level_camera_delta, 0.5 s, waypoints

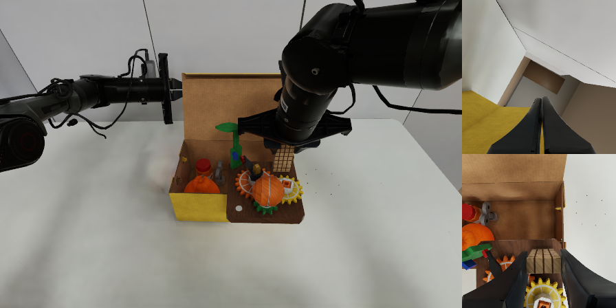R 90 287 328, 2 90 43, 100 0 -4, 32. L -99 307 568, 92 19 35, -1 -87 50, 0. Camera 491, -1 68 73, 100 2 0

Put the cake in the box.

R497485593503500503468
